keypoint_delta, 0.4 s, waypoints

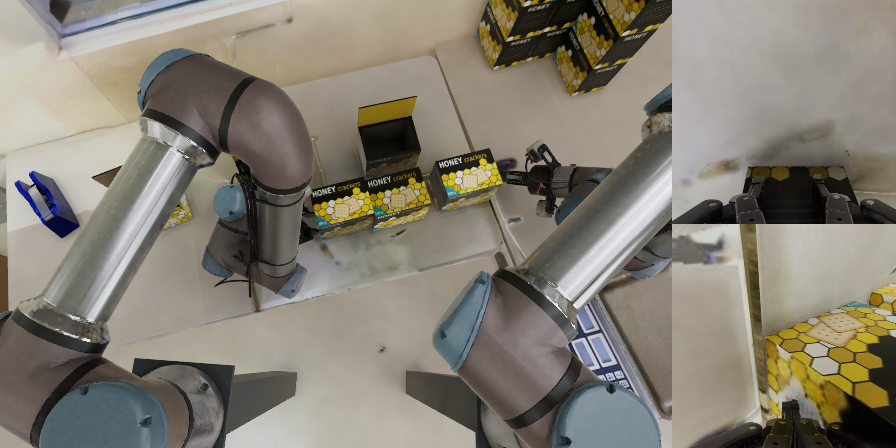R 379 1115 478, -66 65 38, -74 -65 -19, 0. L -98 1122 354, 48 87 12, -25 0 97, 43. Camera 1160, -3 95 30, 100 3 0

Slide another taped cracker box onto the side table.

L525498508499500505501500497
